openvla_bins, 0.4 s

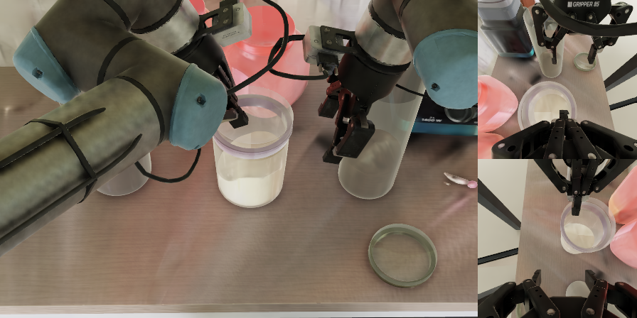R 123 -31 878, -26 59 76, 0 -79 61, 76. L -2 -56 886, 44 54 72, 1 79 -61, 0. Camera 861, -1 -61 -79

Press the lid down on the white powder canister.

128 128 128 128 128 128 221 128 133 135 128 128 128 0
